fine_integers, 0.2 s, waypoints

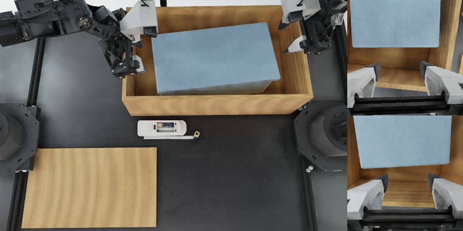R 224 -308 178, 3 33 -94, 99 9 6, 63. L 172 62 184, 7 -38 -92, -99 -12 -3, 63. Camera -159 -23 805, 28 1 -96, -1 -100 -1
22416,-30831,17804,-19563,-21574,-4000,6300,17221,6175,18443,21362,-19070,4577,6300

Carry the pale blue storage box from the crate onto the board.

22565,-31388,18405,-19264,-21471,-3655,6300,17996,5953,19034,21403,-19074,4303,6300
